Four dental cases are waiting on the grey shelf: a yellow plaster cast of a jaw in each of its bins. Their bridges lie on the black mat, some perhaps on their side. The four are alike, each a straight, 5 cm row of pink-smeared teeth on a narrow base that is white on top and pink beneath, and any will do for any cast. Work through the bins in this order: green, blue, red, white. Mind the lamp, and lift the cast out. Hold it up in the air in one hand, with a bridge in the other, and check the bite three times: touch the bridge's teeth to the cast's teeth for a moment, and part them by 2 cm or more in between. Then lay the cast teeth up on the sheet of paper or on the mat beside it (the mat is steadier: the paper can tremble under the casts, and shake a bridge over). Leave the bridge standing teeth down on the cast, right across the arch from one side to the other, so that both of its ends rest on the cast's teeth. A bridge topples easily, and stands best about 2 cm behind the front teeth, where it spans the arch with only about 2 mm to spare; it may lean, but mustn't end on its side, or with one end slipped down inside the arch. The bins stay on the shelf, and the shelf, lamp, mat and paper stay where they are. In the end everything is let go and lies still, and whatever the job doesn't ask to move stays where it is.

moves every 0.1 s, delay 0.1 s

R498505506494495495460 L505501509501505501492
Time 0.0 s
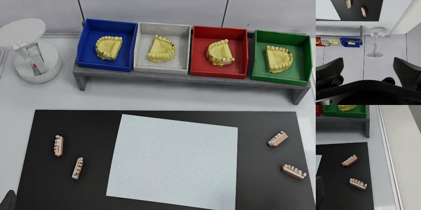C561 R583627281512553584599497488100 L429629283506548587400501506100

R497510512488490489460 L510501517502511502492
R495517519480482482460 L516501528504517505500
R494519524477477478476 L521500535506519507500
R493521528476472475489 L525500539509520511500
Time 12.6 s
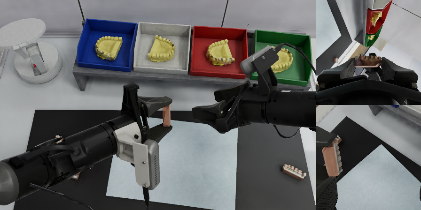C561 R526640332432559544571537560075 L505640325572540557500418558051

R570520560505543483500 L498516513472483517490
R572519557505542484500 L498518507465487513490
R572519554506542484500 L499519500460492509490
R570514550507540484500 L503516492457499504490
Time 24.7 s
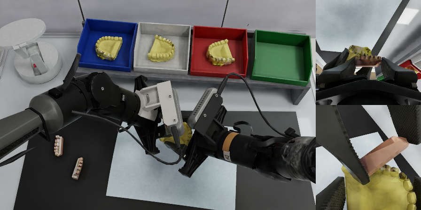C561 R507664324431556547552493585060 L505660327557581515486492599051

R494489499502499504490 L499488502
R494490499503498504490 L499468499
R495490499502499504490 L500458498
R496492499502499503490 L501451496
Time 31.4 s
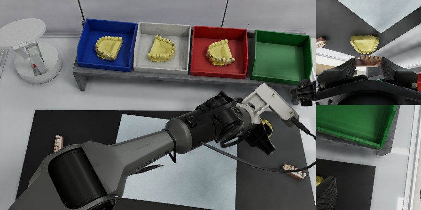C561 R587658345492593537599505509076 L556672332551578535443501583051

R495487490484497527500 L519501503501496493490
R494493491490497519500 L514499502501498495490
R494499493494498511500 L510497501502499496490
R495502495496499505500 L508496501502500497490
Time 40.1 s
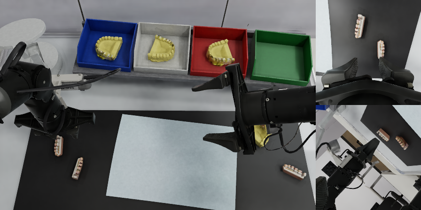C561 R517639322416551517523562425092 L442674325502600500400502496043

R494497497 L485499496500495502500
R497498499 L496499497
R498498500 L499499497
R498498500 L498499497
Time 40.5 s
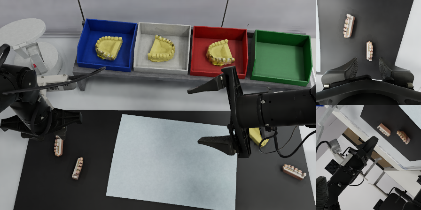C561 R516639321415550516522561424092 L438674325501600500400501492043

R498498500 L499500497
R498498500 L499500497
R498498500 L499500497
R499498500 L498500497
L499500497
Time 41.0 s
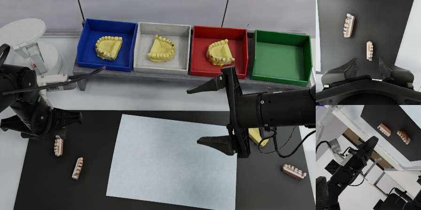C561 R516638321415550517522562424092 L438674325501600500400501492043

L499500497
L499499498
L499499498
L498513498
L498527498
L498535498
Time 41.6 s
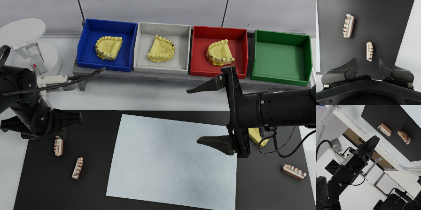C561 R516638321415550517522562425092 L438676325501600501400501492043

L498537498
L498530498
L498523499
L498516498
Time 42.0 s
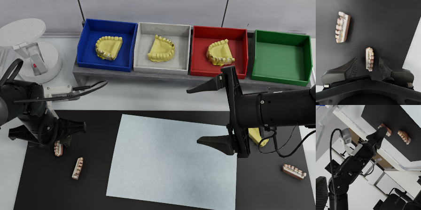C561 R516638321415550517522562425092 L438686325501600501400501492043

L499511498
L499507497499501501483
L499505496498501501483
L498505496498501501491
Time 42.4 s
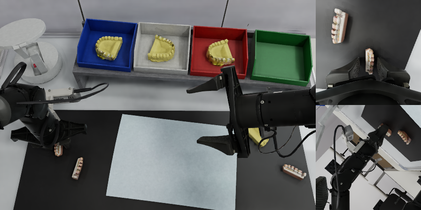C561 R516638321415550517522562425092 L438688325501600502400501492027

L498504496
L498504496
L499504496
L499504496498500500480
L499504496498500500480
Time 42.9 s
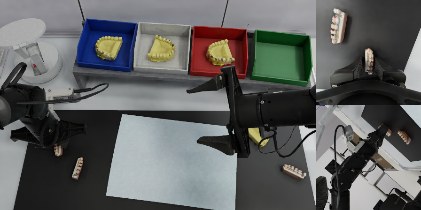C561 R516638321415550517522562425092 L438688325501600502400501492016

L499504496498500500491
L499504496498500500492
L499504496498501501492
L499498496
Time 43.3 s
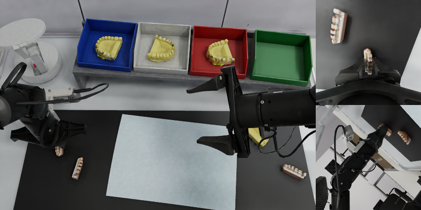C561 R516638321415550517522562425092 L438688325501600502400501492015

L499493496
L499483496
L500474498
L512469503506501499490
L524469507513503498490
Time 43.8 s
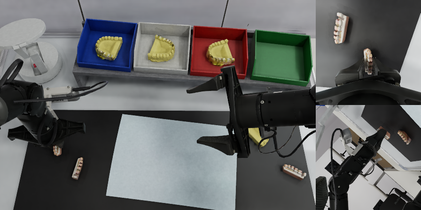C561 R516638321415550517522562425092 L438682325501600502400501493015

L540470509520504496490
L549472510525505494490
L556473510528506490490
L561472511530507486490
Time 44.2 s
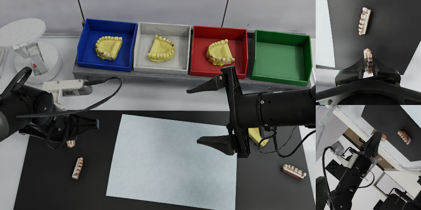C561 R516638321415550517522562425092 L452674327507596526400508500015

L565469509530508482490
L567466507529509478490
L569463503527510474490
L569461499525512471490
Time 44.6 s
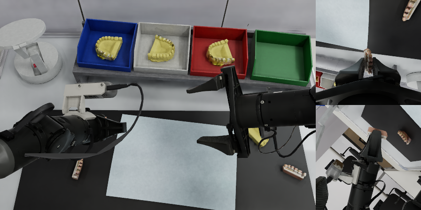C561 R516638321415550517522562425092 L473665329531580552405527515015

L568458495521513469490
L567456491517514466490
L563456486512515466490
L559459482509516467490
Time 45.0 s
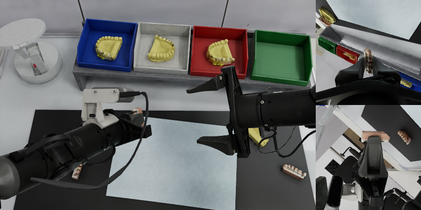C561 R516638321415550517522562425092 L494653328562551560422553535015

L550466481505515471490
L543471482503514474490
R492504502 L527482487501509483490
R485509504501499500500 L515490492500505491490
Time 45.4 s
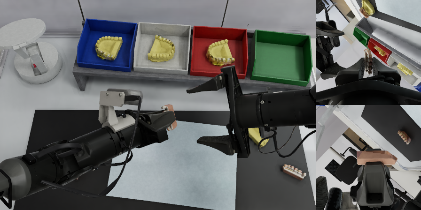C561 R515638321415550517522562425092 L507643323581528551446570547015

R480513505 L507497496500502497490
R478515507 L504499497
R482512507501500499500 L504500497
R485509507 L504500497
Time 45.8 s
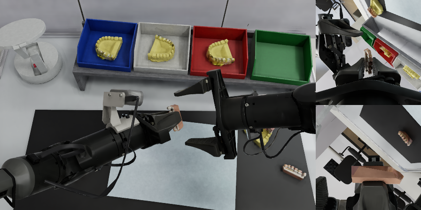C561 R509642321415550516523562425092 L508643323582526551448571547015

R491505507 L504500497
R495502506 L503500498
R498501505 L503500498
R498500504 L503499498
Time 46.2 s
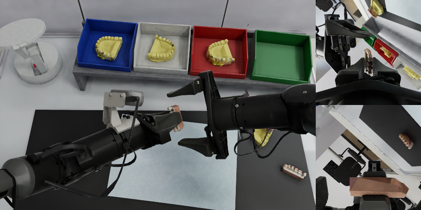C561 R507644322415551517522562425092 L508643322582526551448571547015

R498500503 L503499498
R499500503 L503500498
R499500504 L503500498
R499500503 L503500498
R499500504 L503500498
R499500503 L503500498
R499500503 L502499499
R499500503
R499500504
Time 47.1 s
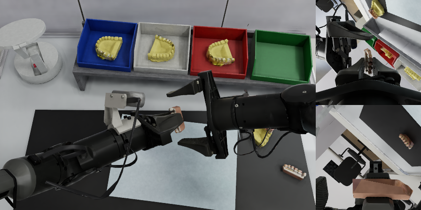C561 R507644322415551517523562425092 L509643322583526550449571547015

R499501503
R499501503
R499500503
R499501502
R501503502499499499468
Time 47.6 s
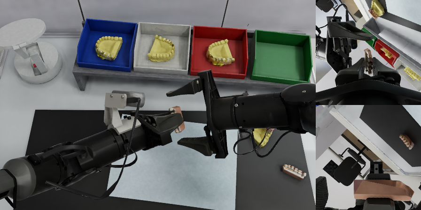C561 R507644323415551517523563425092 L509643322583526550449571547015

R502506502497499498468 L500500500
R502506502497499498482
R501504500
R500502500
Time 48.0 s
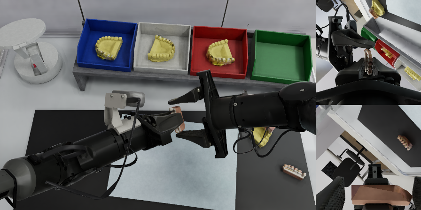C561 R507645323416552516524561424061 L509642322583526550449572548015

hold
R500501500500499500480
R501501500500499500479
R501501500500499500489
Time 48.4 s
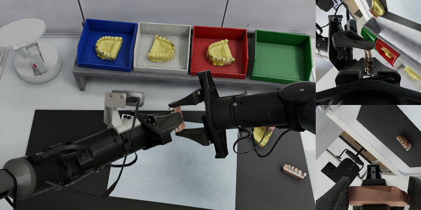C561 R507645323416552516524561424051 L509642322583526550449572547015

R501501501500499500490
R500501500500499500490
hold
L500501499500500500530
L500501500500500500530
L500501500500500500521
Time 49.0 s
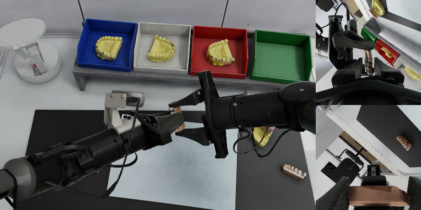C561 R507645323416552516524561424051 L509642322583526550449572548041

hold
hold
hold
hold
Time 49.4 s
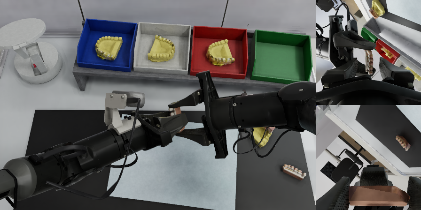C561 R507645323416552515524560424051 L509643322583526550449572548044

L494499497
L488497494
L480494490
L474488486
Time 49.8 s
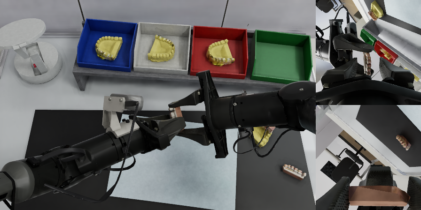C561 R507645323416552515524561424051 L506643320582527550448572547044

R502499502506496498490 L471490495502497503532
R504498503513492496490 L472494505503495507532
R505497505521487494490 L471500520503492512518
R506496506526484493490 L470505528503490515500
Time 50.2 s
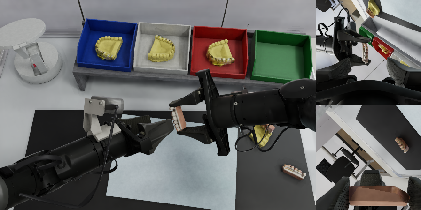C561 R508645324417553515532568433051 L498642320579530553443568546075

R505494506531480492490 L471505535503489517500
R504494505534478491490 L472503540504489518500
R502494504537475490490 L473502543504489519500
R501493503539473489490 L474505545502489520500
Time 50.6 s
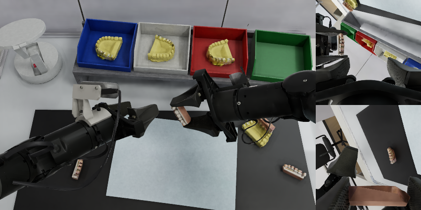C561 R509643326418556514550581470051 L490643331566541563427555541075

R499492503540470489490 L474508545501489521500
R498492502541469489490 L473508546500489521500
R498493501541468489490 L473508545499489520500
R497494501541468489490 L473506545498489519500
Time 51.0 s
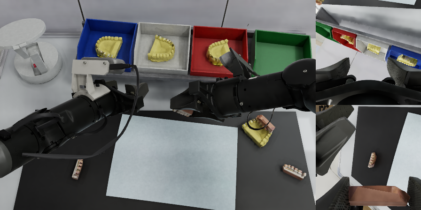C561 R509640327421560514561575526051 L483646346549553569413537533075

R496494500540467489490 L473506544498489518500
R495494500540466490490 L473505543498490518500
R495494500539467490490 L473505541497490517500
R495494499538467490490 L473504539497491517500
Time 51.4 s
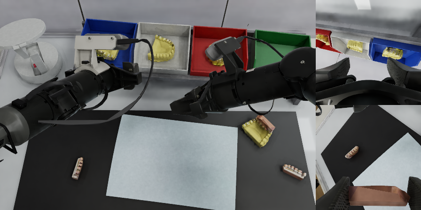C561 R509638328424563512549545574051 L477649360531562572405520523075

R495494499535469491490 L473503536497491515500
R496495499533470492490 L474502534497491513500
R496496499528474493490 L477501529497492511500
R496496499525477494490 L479500525497493510500
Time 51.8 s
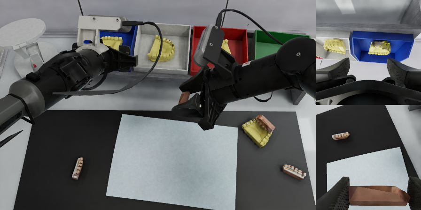C561 R508636328426566511522509597051 L471651371515568572401506516075

R496497499516486496490 L484499516498495506500
R496499499508493498490 L488498508499496503500
R497499499503498500490 L492497503500497501500
R497499499 L493496503
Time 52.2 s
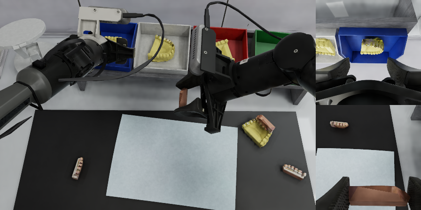C561 R508636328427568510510496599051 L468652374510570571401501514075

R497499499 L493496503
R497499499 L493496503
R497499499 L493496503
R497499500 L493496503
R498499500 L493496503
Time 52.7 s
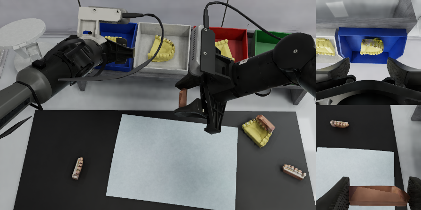C561 R507636328427568510509495599051 L468652374510570571401501513075

L495496502
L495496502
L496496502
L496496502
L496497502
L495497502
L495497502
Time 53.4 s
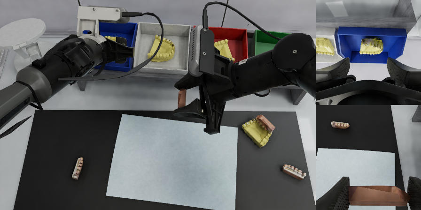C561 R507636327427567510509495599051 L468652374510570571401501512075

L496497502
L496497502
L496497502
L495497502
L495497502
L496507511
L496518520
L496523524
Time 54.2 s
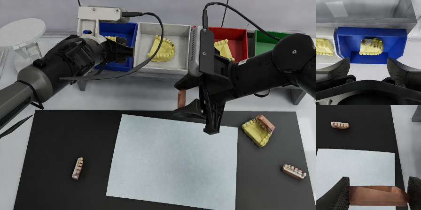C561 R507636327427567510510495599051 L468655376509570571401501512075

L497522525
L498514520
L498508517
L498502512
